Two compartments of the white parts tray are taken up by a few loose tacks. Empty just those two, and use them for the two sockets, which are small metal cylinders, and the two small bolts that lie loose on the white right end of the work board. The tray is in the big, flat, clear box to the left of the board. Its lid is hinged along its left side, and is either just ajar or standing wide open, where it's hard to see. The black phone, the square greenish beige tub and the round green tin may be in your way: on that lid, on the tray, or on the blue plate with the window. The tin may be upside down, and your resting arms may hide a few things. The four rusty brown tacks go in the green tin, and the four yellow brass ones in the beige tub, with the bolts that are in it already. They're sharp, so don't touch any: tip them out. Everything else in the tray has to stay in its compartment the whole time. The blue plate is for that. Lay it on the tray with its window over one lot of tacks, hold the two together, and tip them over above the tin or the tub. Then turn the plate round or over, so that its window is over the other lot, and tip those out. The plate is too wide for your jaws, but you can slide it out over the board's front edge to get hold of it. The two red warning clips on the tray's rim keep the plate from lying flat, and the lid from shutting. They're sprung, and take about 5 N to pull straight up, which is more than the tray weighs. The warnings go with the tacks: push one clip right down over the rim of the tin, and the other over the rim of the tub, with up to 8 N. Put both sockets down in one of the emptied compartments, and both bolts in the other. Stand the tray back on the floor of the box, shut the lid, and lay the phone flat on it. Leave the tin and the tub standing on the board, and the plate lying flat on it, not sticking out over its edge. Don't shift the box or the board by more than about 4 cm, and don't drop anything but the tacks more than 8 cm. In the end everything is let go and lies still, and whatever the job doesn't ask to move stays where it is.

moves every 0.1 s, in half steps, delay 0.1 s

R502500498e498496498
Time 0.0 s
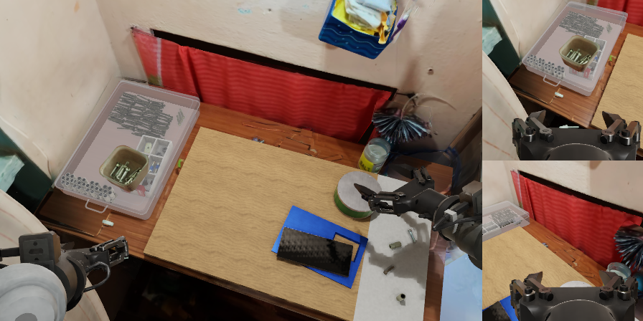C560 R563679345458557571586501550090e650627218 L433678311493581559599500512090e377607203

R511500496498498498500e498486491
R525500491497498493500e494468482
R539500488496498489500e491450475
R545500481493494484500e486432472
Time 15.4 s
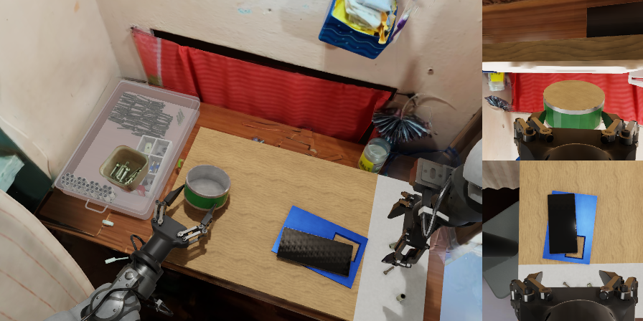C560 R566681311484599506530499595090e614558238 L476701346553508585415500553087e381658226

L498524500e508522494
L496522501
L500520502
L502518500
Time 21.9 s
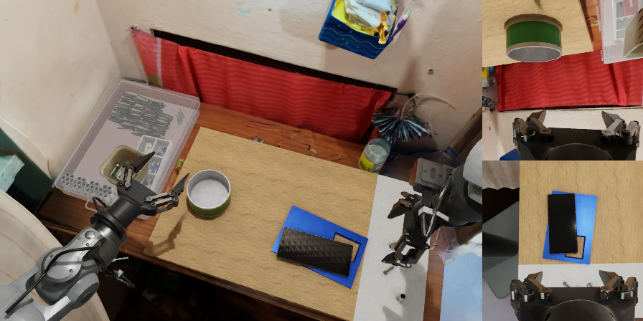C560 R566681311484599506530499595090e614558238 L463677354549523584415491552088e376635222

L473420502494496509500e496436481
L479424495494498507500e499444477
L481432492497498505500e499452475
L484440490497496505500e501460476
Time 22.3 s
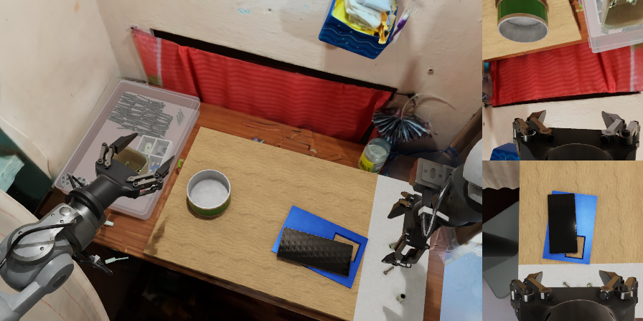C560 R566681311484599506530499595090e614558238 L457661354546529584415488551088e375623218

L489456487495498503500e500470480
L494464490e502478484
L495482495e500488490
L499494496e501496496
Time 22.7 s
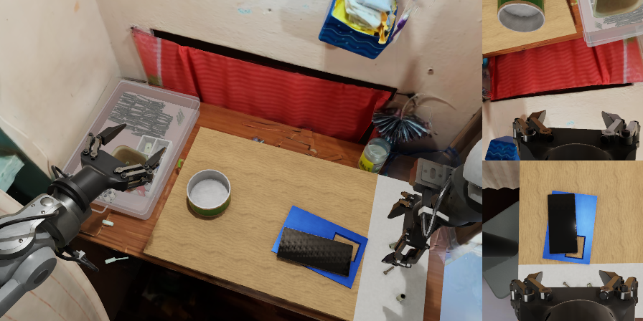C560 R566681311484599506530499595090e614558238 L455653353544532584414488550088e376617214

hold
hold
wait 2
L501516504493500503500e502492511
L500560518479500510500e509472541
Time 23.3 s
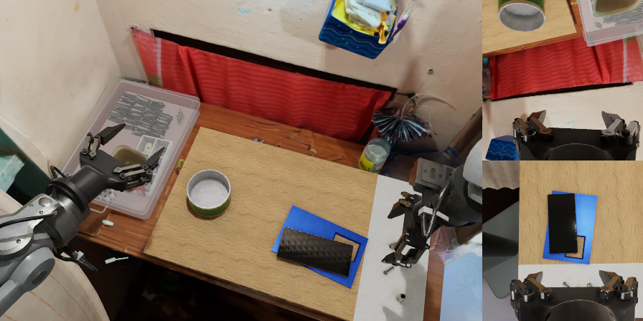C560 R566681311484599506530499595090e614558238 L455653352544533583414488550088e376616216

L495608532465500521500e521450579
L478640536455496529500e536432602
L456642533451494536500e553420610
L434626528452492540500e568416607
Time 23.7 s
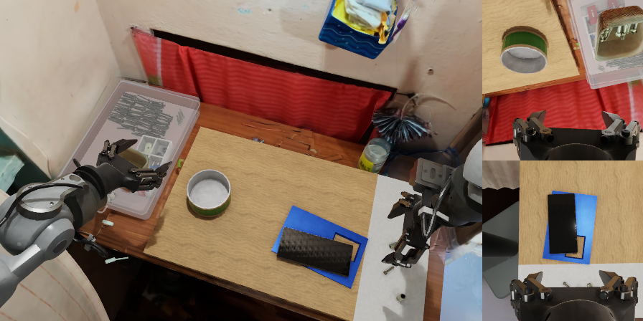C560 R566681311484599506530499595090e614558238 L454677357537561570416490553088e381606230

L421590525461488538500e574422592
L424554520472488533500e565438568
L447526515485492523500e544462541
L475506511496498509500e519486517
